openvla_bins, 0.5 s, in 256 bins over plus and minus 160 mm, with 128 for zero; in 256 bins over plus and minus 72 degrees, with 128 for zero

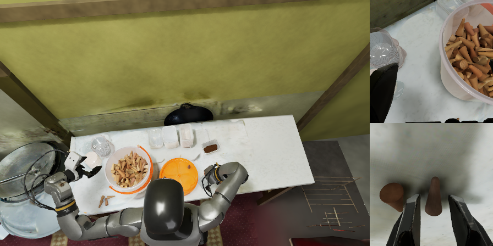R 174 283 1115, 33 31 89, -54 -72 45, 25. L -394 169 888, 41 -29 86, 88 38 -29, 82. Camera 1114, 0 -52 -86

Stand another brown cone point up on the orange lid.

127 125 128 129 128 127 76 128 128 128 128 128 128 255
